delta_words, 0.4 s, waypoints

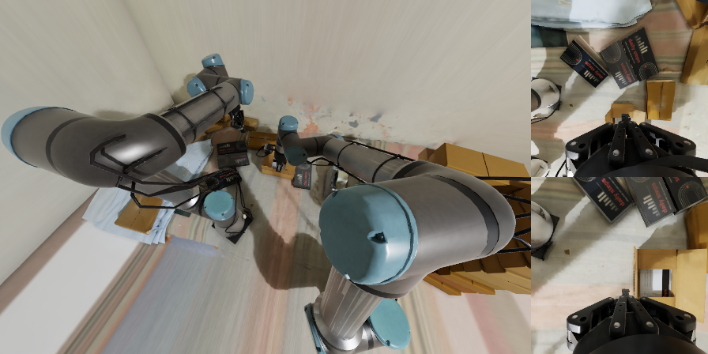R 71 644 527, -5 100 7, 21 -5 98, 0. L -121 483 666, 26 97 -2, 22 -4 97, 1. Camera 760, 0 80 60, 100 0 0

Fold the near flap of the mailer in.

R left 8 down 30 away 3 tipleft 1 L right 0 tipaway 0 close 1
